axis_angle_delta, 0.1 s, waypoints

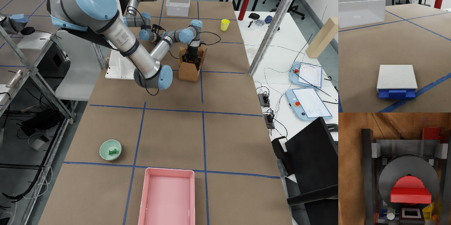R 503 -68 89, -4 -24 -97, 98 -21 1, 45. L 269 358 35, 42 70 -57, 86 -51 1, 48. Camera 413 -1115 1010, -4 57 -82, 100 6 0

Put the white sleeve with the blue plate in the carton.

right position: 0.0 0.0 4.0; rotation: -0.47 0.60 -0.64 0.1; gripper: 4.4
left position: 1.9 2.1 0.0; rotation: -0.22 0.84 -0.50 0.9; gripper: 4.8
